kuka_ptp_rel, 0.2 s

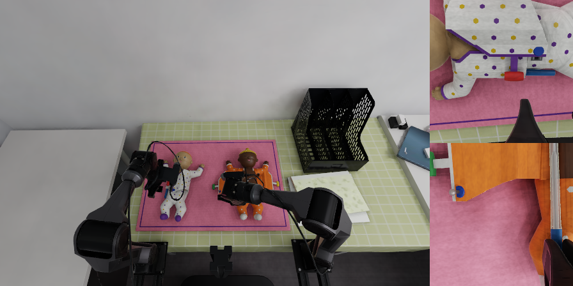R joints 63 104 -67 -15 63 73, 189 -44 74, 15 -18 -97, -6 -98 17, 8. L joints -8 83 -52 -1 63 91, 242 262 120, 2 0 -100, -99 15 -2, 40. Camera -85 37 934, 53 1 -85, -2 -100 -2

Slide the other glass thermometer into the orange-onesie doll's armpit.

R: PTP_REL {A1 -1.39, A2 0.53, A3 -1.23, A4 -0.05, A5 0.39, A6 -1.47}
R: GRIP(5.2)
L: GRIP(40.5)
